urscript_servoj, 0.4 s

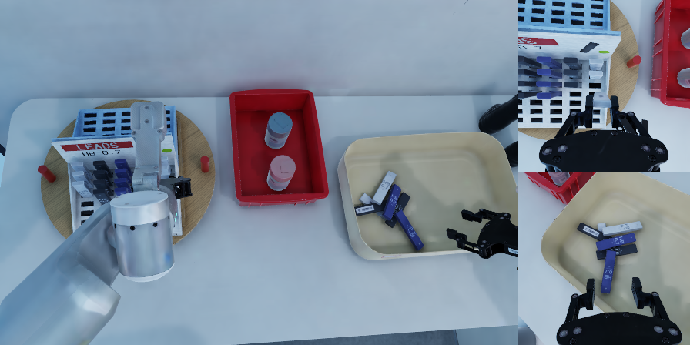R joints 83 77 -95 -104 76 33 19, 473 -241 147, 47 51 -72, 67 -73 -8, 45. L joints -98 57 97 -99 -139 35 57, 542 284 191, 54 2 -84, 8 -100 3, 19. Camera 300 203 868, 35 -10 -93, -3 -99 10
servoj([1.4560, 1.3506, -1.6594, -1.8145, 1.3220, 0.5761, 0.3248]) # right
rq_move(93) # right
servoj([-1.7075, 0.9959, 1.6914, -1.7250, -2.4181, 0.6098, 0.9903]) # left
rq_move(186) # left

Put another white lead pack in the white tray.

servoj([1.4537, 1.3691, -1.6528, -1.8842, 1.4046, 0.6275, 0.1437]) # right
rq_move(92) # right
servoj([-1.6564, 0.9461, 1.6407, -1.6481, -2.4237, 0.6438, 1.0212]) # left
rq_move(231) # left
